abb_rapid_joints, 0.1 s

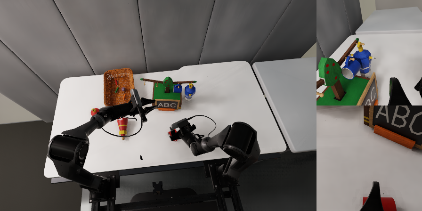R joints 54 100 -18 42 -40 -13, 255 -98 83, 73 29 -62, 38 -93 0, 62. L joints -18 92 -47 74 -55 -37, 314 16 248, 27 -93 -23, -96 -26 -9, 24. Camera -80 21 982, 47 -3 -88, -9 -100 -1
T_ROB_R: MoveAbsJ [53.8,99.7,-17.7,41.6,-39.6,-13.1], vmax, fine, tool0;
T_ROB_R: g_MoveTo 62.4;
T_ROB_L: MoveAbsJ [-17.5,92.3,-47.0,74.3,-55.0,-37.5], vmax, fine, tool0;
T_ROB_L: g_MoveTo 24.2;

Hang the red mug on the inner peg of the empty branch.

T_ROB_R: MoveAbsJ [61.1,98.6,-16.2,50.4,-36.8,-14.8], vmax, fine, tool0;
T_ROB_R: g_MoveTo 63.4;
T_ROB_L: g_MoveTo 23.8;
